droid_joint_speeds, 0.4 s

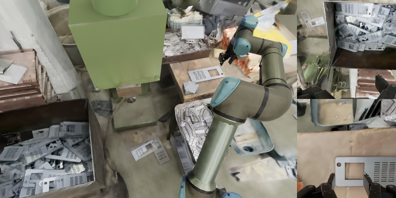R joints 54 -45 55 -104 -88 -35, 732 -664 481, 7 1 -100, 1 100 1, 55. L joints 73 -127 111 -103 -81 -16, 371 369 782, 49 1 -87, -2 100 0, 88. Camera 63 3 1358, 51 -13 -85, -24 -97 0

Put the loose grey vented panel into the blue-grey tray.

[0.02, 0.42, -0.51, 0.18, -0.06, 0.02, 0.37, 0.00, 0.00, 0.00, 0.00, 0.00, 0.00, 0.00]
